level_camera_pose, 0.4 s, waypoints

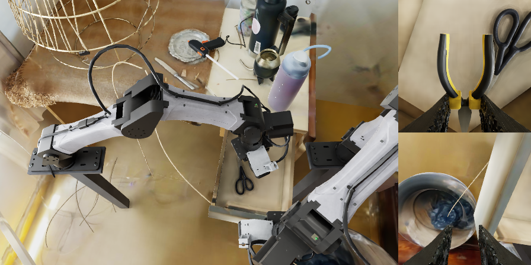R 168 721 60, -4 100 1, 2 0 100, 33. L 147 787 312, 17 99 2, -92 17 -37, 34. Camera 748, -2 90 44, 100 2 0
R542680265496600501502500600033 L537697328517599502408517463034

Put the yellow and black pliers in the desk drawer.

R542680265496600501502500600034 L540704327522598503408521467000
